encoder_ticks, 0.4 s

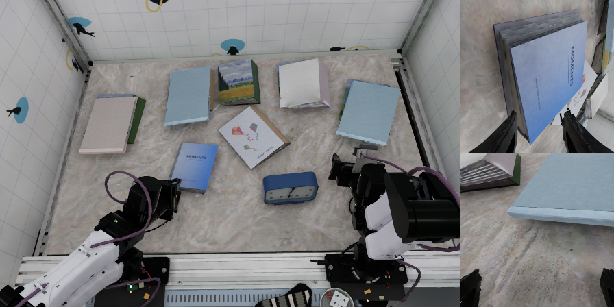R joints 1 88 0 64 2 6, 302 -313 42, 92 -4 -40, -8 -99 -8, 92. L joints -33 37 9 -11 -5 -105, 215 188 65, 71 -33 -62, 63 -9 77, 36. Camera -172 -7 943, 49 5 -87, 0 -100 -5
2063,3049,2050,2778,2066,2113,92,1678,2475,2155,1928,1990,850,36

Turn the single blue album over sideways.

2063,3049,2050,2778,2066,2113,92,1696,2635,2131,2133,2006,868,36
